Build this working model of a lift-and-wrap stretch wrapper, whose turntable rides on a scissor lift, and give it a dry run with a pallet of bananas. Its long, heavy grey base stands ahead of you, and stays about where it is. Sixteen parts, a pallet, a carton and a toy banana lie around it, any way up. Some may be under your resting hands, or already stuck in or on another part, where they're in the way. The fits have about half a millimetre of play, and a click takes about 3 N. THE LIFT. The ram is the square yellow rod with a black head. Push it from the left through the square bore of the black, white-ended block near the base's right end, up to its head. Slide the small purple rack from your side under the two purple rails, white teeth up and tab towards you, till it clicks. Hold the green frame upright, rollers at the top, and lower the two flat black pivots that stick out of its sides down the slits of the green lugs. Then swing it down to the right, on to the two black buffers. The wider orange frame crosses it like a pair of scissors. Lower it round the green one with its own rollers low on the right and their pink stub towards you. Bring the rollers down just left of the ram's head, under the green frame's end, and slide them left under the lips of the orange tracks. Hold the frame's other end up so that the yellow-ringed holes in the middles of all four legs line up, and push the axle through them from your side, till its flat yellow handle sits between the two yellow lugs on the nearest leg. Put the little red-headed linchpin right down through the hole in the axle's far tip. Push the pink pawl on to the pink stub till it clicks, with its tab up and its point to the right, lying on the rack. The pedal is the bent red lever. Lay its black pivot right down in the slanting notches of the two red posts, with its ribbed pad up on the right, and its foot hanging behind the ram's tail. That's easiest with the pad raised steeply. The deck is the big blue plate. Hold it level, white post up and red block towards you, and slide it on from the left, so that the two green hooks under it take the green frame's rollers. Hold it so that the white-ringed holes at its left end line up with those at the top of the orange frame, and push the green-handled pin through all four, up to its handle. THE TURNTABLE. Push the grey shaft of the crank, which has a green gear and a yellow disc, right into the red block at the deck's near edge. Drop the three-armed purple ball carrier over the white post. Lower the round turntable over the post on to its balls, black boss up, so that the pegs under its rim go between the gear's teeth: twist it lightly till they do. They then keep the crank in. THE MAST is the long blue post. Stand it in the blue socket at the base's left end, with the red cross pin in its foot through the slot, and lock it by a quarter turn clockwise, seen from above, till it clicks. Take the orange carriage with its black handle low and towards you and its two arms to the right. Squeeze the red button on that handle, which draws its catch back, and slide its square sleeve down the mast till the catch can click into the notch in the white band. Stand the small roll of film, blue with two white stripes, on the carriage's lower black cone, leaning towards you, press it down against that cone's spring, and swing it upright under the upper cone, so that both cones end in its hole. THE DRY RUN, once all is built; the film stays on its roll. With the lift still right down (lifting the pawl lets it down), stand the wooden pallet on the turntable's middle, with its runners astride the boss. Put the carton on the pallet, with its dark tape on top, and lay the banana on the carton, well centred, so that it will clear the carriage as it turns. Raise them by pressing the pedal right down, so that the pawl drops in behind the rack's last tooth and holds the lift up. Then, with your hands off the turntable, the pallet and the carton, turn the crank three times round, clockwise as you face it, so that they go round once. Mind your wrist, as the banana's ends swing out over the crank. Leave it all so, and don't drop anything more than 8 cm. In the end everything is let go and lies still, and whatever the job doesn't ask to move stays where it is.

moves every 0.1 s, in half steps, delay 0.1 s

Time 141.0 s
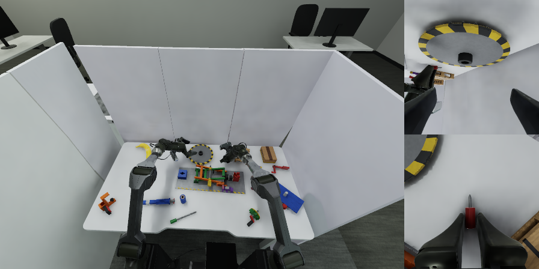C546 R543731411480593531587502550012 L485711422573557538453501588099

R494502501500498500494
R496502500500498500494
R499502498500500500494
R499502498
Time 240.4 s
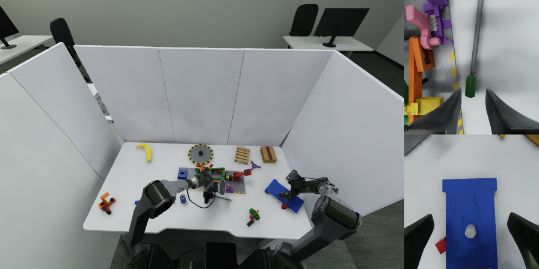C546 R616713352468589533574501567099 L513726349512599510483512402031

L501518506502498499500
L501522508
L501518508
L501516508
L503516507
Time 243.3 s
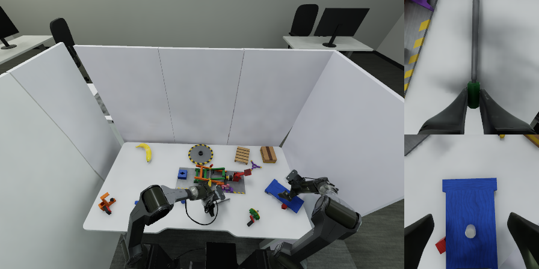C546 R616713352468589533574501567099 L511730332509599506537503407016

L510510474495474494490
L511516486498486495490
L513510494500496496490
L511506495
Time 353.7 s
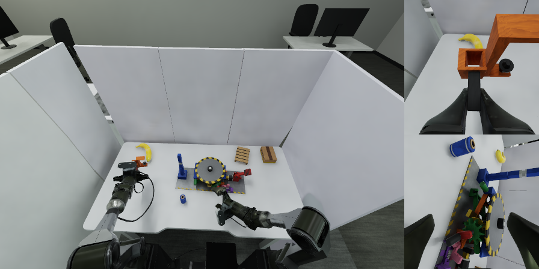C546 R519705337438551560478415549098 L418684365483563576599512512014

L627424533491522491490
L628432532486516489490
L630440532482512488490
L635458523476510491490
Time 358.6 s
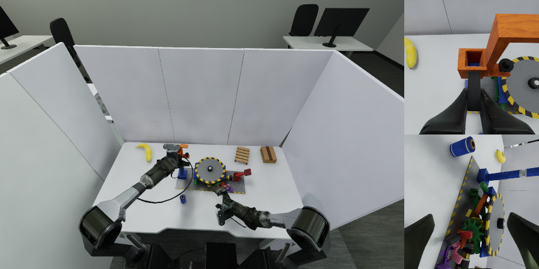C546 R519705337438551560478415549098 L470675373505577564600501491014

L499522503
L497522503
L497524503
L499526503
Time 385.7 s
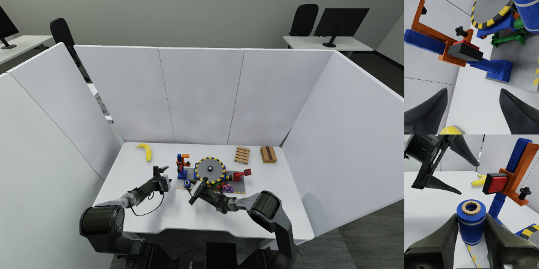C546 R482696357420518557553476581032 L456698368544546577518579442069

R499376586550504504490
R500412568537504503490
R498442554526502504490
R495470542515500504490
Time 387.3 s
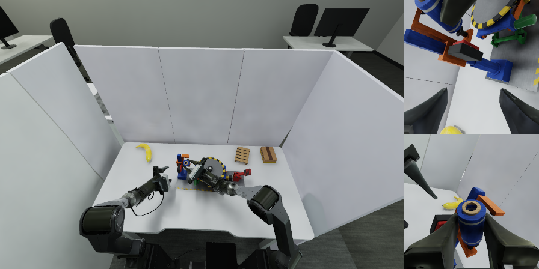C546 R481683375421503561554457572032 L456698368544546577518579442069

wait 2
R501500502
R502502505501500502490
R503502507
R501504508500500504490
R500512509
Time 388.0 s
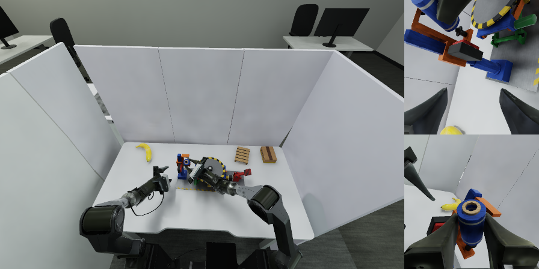C546 R481682375421502561555457572032 L456698368544546577518579442069

R500516509
R500518509496500500490
R500518509
R498516505
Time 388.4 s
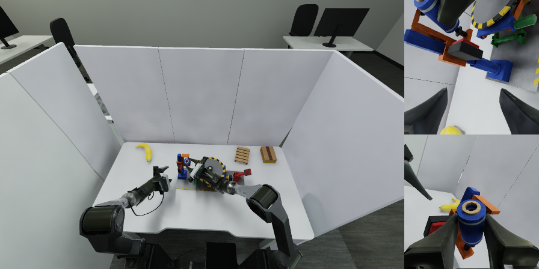C546 R481683377421500562556458572032 L456698368544546577518579442069

R499516503
R498514501
R498514501
R498514501
R498514501
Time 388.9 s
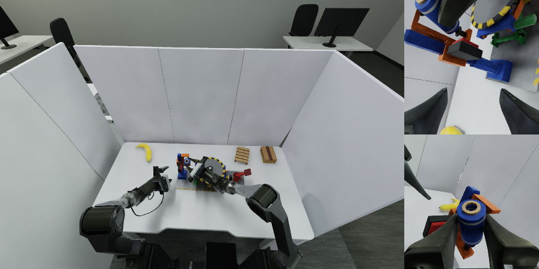C546 R481683377421501562556458572032 L456698368544546577518579442069

R500512500
R500506500
R500504500
hold
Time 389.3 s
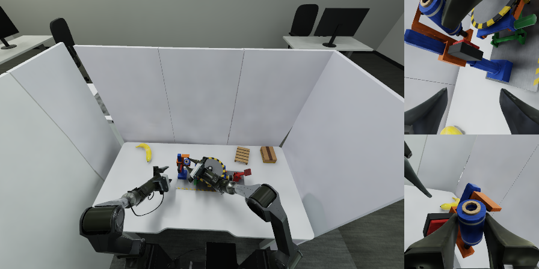C546 R481684377421501561556459572032 L456698368544546577518579442069

R500506500497498499490
R500510500
R501512502497496499490
R501512502
R501514502496498500490
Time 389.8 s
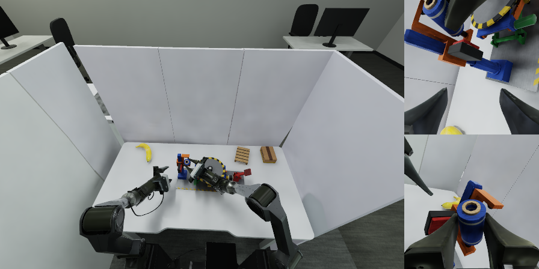C546 R481685377420502560554459573032 L456698368544546577518579442069

R499518503493498499490
R499522503491498500490
R499526503490498498490
R501526502490500498490
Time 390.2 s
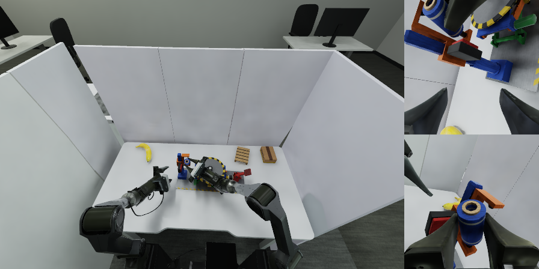C546 R481686378420502559554461575032 L456698368544546577518579442069

R500524500492500497490
R502522499494500496490
R502520499496500495490
R502520499496500495490
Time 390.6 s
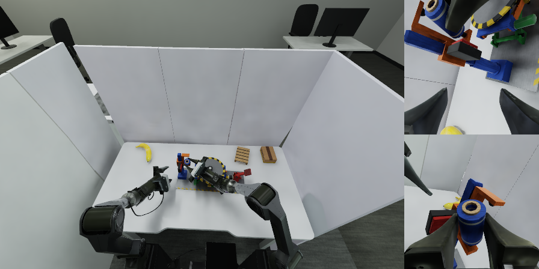C546 R481686378419503559554463576032 L456698368544546577518579442069

R500520500496500495490
R499518498
R502514499
R502508499
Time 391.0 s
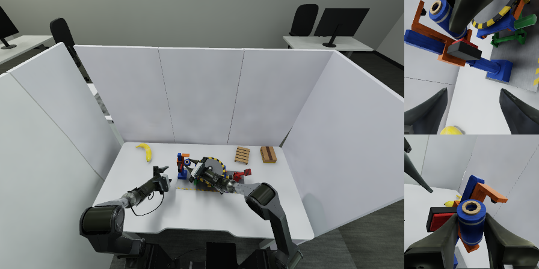C546 R481688378419504559554463576032 L456698368544546577518579442069

R499506498
R500506500
R500504500
hold
hold
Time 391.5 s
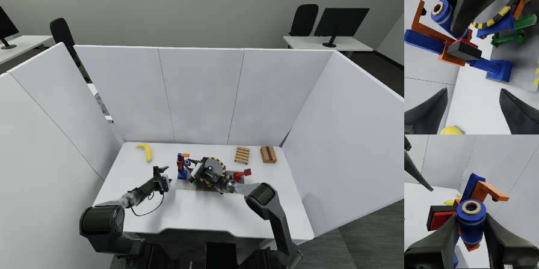C546 R481688378419505559553463576032 L456698368544546577518579442069

hold
R501502502491500500490
R502502505482498499490
R501500508474498501490
R502500510472498501490
R504500509471498500490
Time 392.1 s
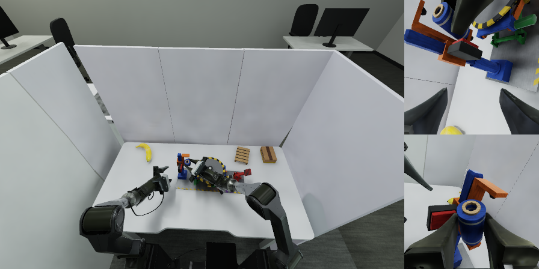C546 R481689379419510558553471580032 L456698368544546577518579442069

R503498507473498499490
R503498507473498499490
R503498507473500499490
R503498507471500500490
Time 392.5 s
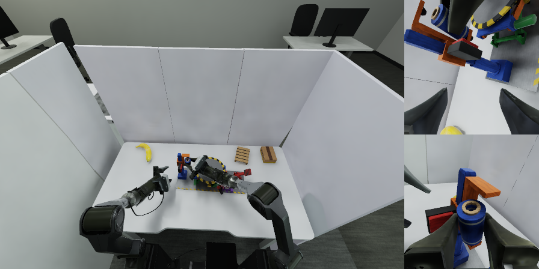C546 R481689381418519554552486584032 L456698368544546577518579442069

R501498506471500500490
R501498506473500499490
R501496506473498499490
R502496504482498499490
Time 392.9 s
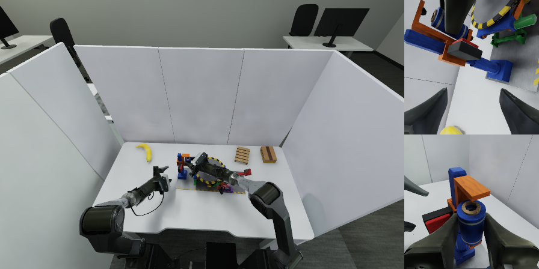C546 R482689382418528550553501585032 L456698368544546577518579442069

R502496499493500499490
R499494498
R500494500
R502494499
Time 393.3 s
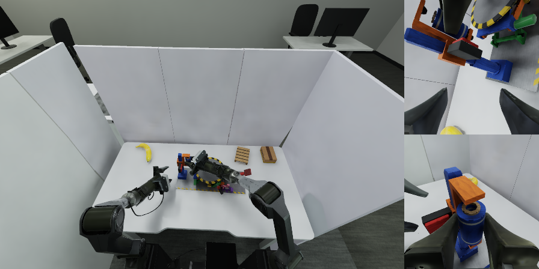C546 R482689383418530549552504585032 L456698368544546577518579442069

R502494499
R502494499
R502494499
R500496500
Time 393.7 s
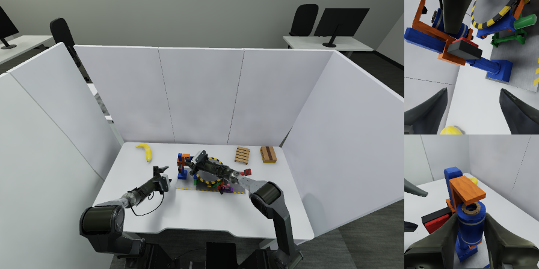C546 R482689383418530549553503585032 L456698368544546577518579442069

R500496500
hold
hold
R500492500
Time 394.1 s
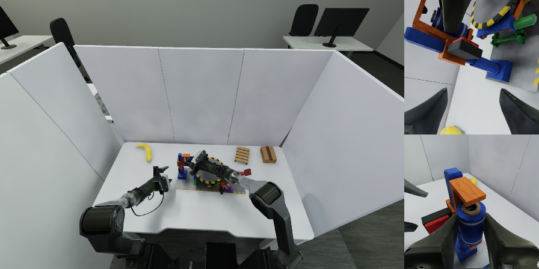C546 R482689383418530550553503585032 L456698368544546577518579442069

R502490499
R502488499499498503490
R502486499
R499486498
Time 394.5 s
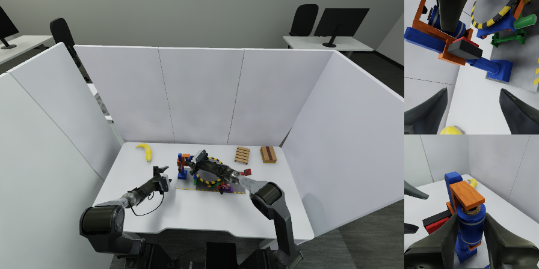C546 R482688382418530550553503585032 L456698368544546577518579442069

R499484498502498504490
R500486500
R497488499
R497490499
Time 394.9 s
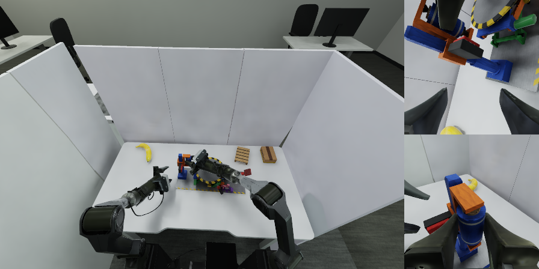C546 R482687382418530549553504585032 L456698368544546577518579442069

R497490499
R497490499
R497490499
R497490499
R497492499
R498494501
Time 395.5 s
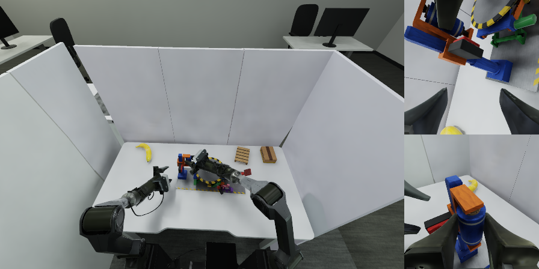C546 R482686382418529549552504585032 L456698368544546577518579442069

hold
hold
R500498500500500500514
R500498500500500500510
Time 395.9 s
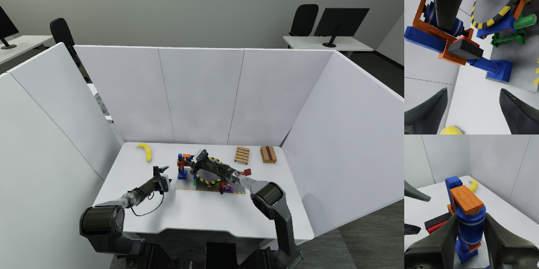C546 R482686382418529549552504585035 L456698368544546577518579442069

R500498500500500500506
hold
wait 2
R522490486
R544484471
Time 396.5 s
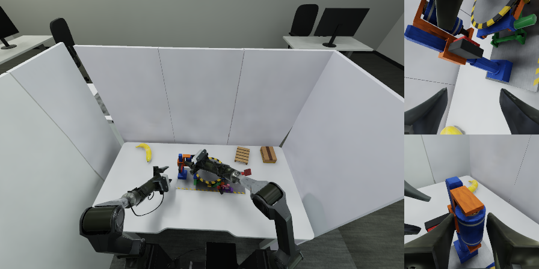C546 R483686382418529549552504585042 L456698368544546577518579442069

R562466457503500501500
R566452451
R559424436509498505500
R554402425512498508500
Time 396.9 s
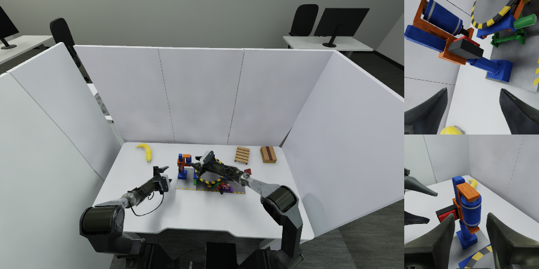C546 R492681376418528550553504585042 L456698368544546577518579442069

R569410449506514508506
R590424482498530510506
R603478539483548506513
R611524582469560503510
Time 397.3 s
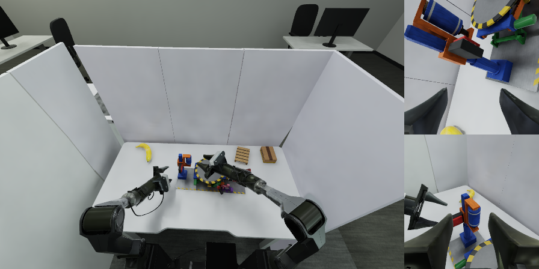C546 R505664369423522559561504579052 L456698368544546577518579442069

R612560599464560492515
R614574598465558485510
R617582590470554476515
R619586580472552471510
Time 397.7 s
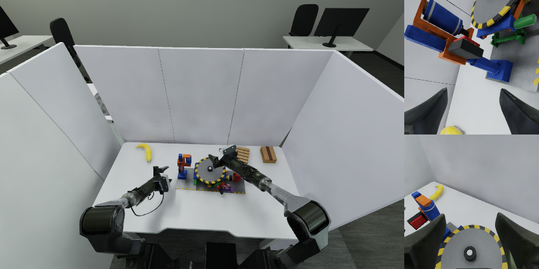C546 R521671382443535574582511557068 L456698368544546577518579442069

R627586568471550469515
R631584558471550469511
R638582544468552473516
R643580535467554475511
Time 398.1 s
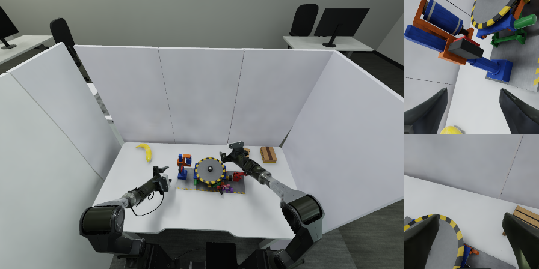C546 R543684394476556579596503527091 L456698368544546577518579442069

R640582519460558485509
R636586505456566495500
R612600511455568507500
R594610524457568511500
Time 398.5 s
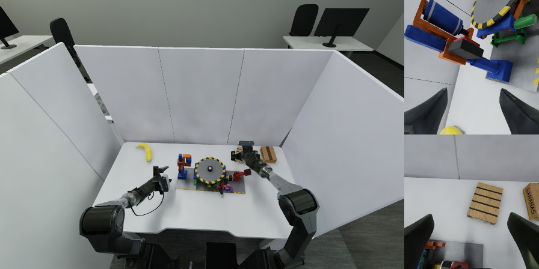C546 R562694397501570572600500498099 L456698368544546577518579442069

R551612556469548509500
R519610577479532507500
R498590573489514505500
R491572559495508502500
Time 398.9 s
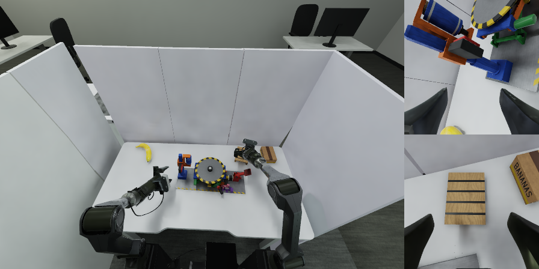C546 R570710407515580558596502472099 L456698368544546577518579442069

R493544529
R498524510
R502512499
R501508497
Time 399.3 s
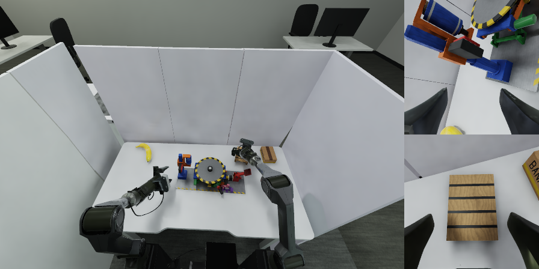C546 R569716413515580558596503471099 L456698368544546577518579442069

R500510496
R500510496
R501508497
R501504497
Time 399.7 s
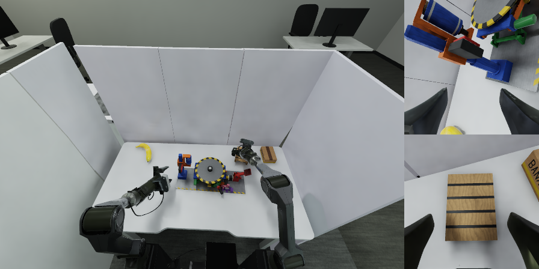C546 R570717413516581557595502470099 L456698368544546577518579442069

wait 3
R501510506
R501518513
R500522515
R501518513
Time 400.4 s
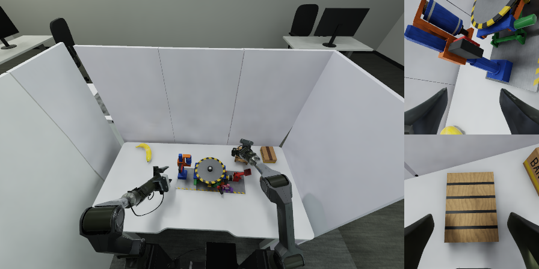C546 R569719413516581556595502470099 L456698368544546577518579442069

R503514512
R502512514
R503512516
R501512517502498499500
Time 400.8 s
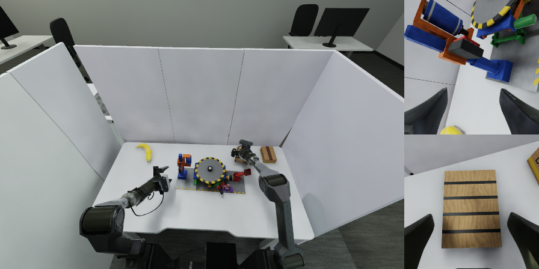C546 R570722415516582555595502469099 L456698368544546577518579442069

R501508513
R500502509
R501498506
R501498506
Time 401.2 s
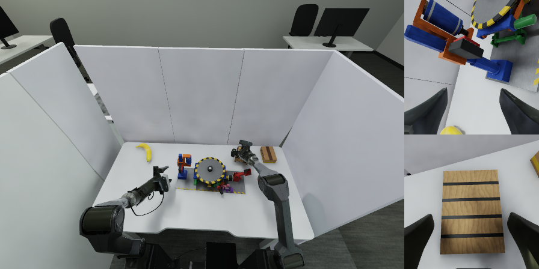C546 R570724416516582555595502469099 L456698368544546577518579442069

R501498506
R501498506
R500498504
hold
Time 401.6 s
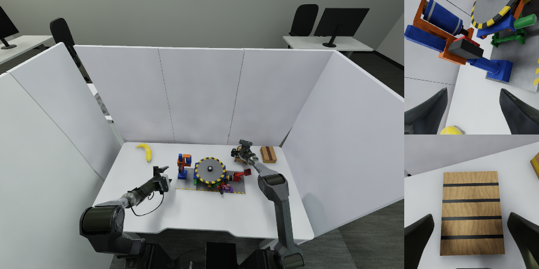C546 R570724416517582555595501470099 L456698368544546577518579442069

hold
hold
hold
hold
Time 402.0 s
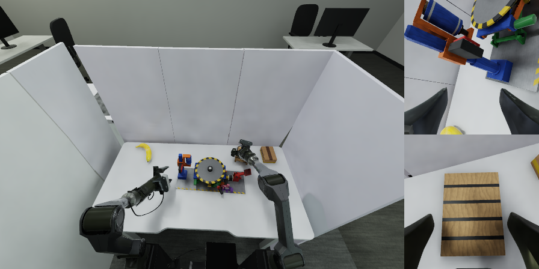C546 R570723416516581556595502470099 L456698368544546577518579442069

R503510507
R504518514
R505520515
R504516509
R501512508
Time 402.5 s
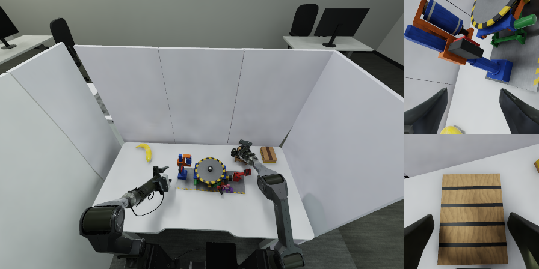C546 R571726418516581556595501470099 L456698368544546577518579442069

R502510510
R501512513
R503514512
R502514510
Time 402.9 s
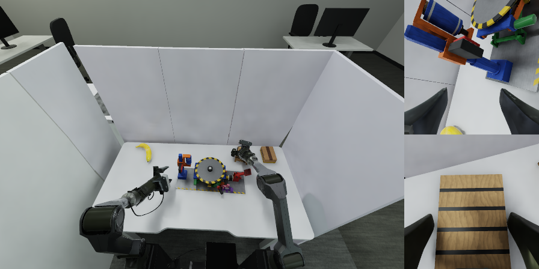C546 R571728420516581556595501470099 L456698368544546577518579442069

R501508506
R499504503
R499500503500502500477
R498498501500502500477
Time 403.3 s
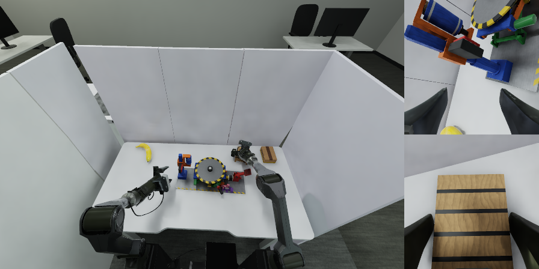C546 R571730420516581556595501470094 L456698368544546577518579442069

R500498500500502500488
R499500498500502500489
R500500500500500500489
R502500499500500500489
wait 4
R499474498
R497450497
R498416486
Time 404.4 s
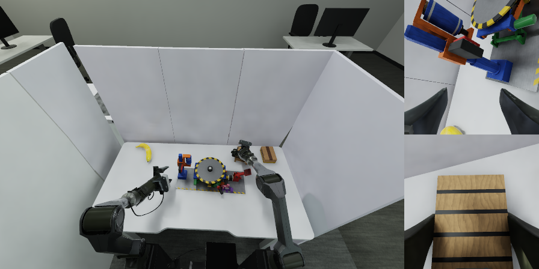C546 R571729420516582556595501470088 L456698368544546577518579442069

R499384478
R474368461500484500490
R450370446496468502490
R413392432494444501490
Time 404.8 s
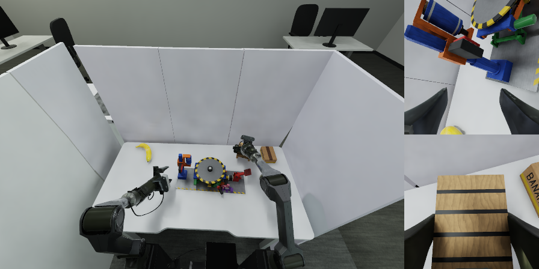C546 R571713417515581556596501473088 L456698368544546577518579442069

R389412427494428501490
R375428422497418499490
R372434419502414499490
R370448420504412498490
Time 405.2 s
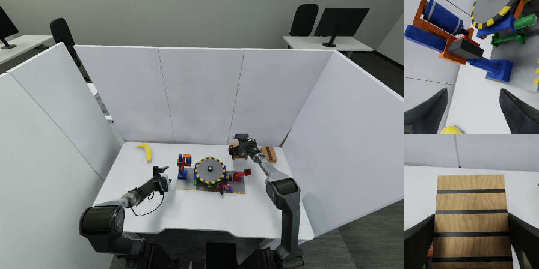C546 R553698404491584553599501516088 L456698368544546577518579442069

R369460423504410500490
R368478425503410501490
R368492421500410500490
R373496417501412502490
